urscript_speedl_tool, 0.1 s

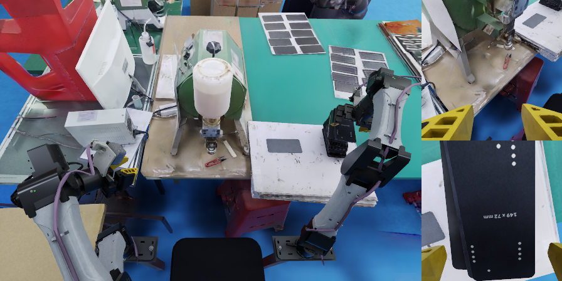R 531 659 507, 9 98 16, 95 -4 -30, 88. L -213 562 282, 61 50 62, 71 -1 -70, 43. Camera 868, 2 84 55, 100 -2 0

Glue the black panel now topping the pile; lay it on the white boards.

speedl(in_tool([-0.003, -0.004, 0.025, 0.03, -0.03, -0.07]), a=5) # right
rq_move(18) # right
speedl(in_tool([0.000, 0.000, 0.000, 0.00, 0.00, 0.00]), a=5) # left
rq_move(141) # left
